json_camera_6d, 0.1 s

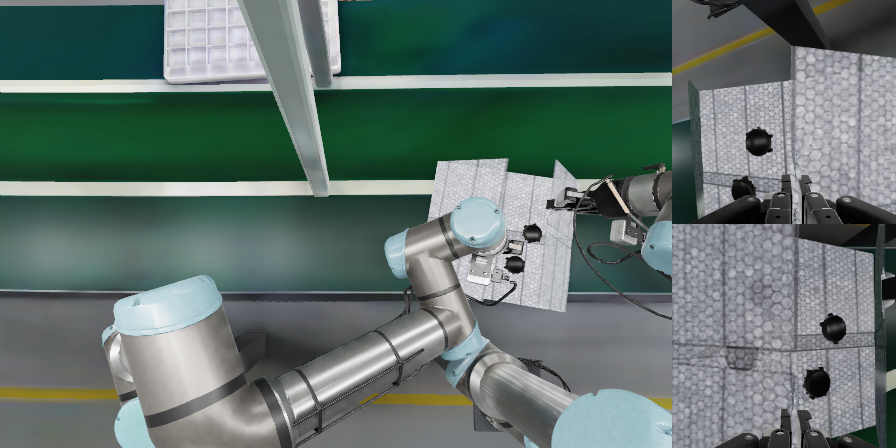R 489 -42 855, -37 5 93, -90 -25 -35, 8. L 344 53 848, 43 19 89, -88 -15 45, 9. Camera 993, -3 -13 -99
{"right": {"position": [0.489, -0.042, 0.855], "rotation": [-0.215, 0.967, -0.134, -0.904, -0.249, -0.348], "gripper": 0.008}, "left": {"position": [0.344, 0.053, 0.848], "rotation": [-0.214, 0.972, -0.100, -0.879, -0.147, 0.453], "gripper": 0.009}}

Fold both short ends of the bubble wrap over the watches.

{"right": {"position": [0.458, -0.040, 0.913], "rotation": [-0.217, 0.967, -0.132, -0.890, -0.251, -0.381], "gripper": 0.000}, "left": {"position": [0.379, 0.068, 0.903], "rotation": [-0.223, 0.969, -0.109, -0.865, -0.145, 0.481], "gripper": 0.000}}
